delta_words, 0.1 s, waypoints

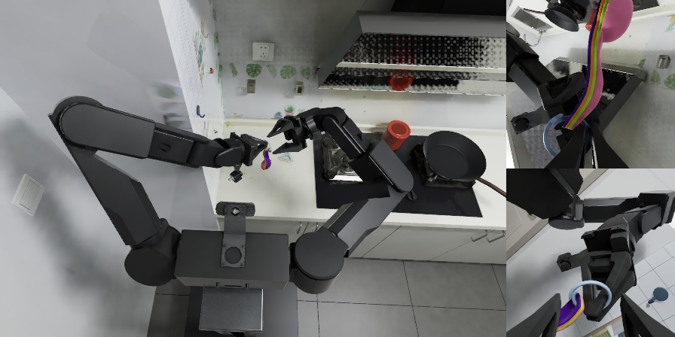R 71 730 516, -82 -5 -57, -32 -78 54, 52. L 41 739 520, 80 39 46, -59 34 73, 6. Camera 1271, 1 86 51, 100 -1 0

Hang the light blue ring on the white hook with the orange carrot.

R left 4 down 1 near 2 ccw 1 open 1 L up 1 away 1 tipaway 0 close 6
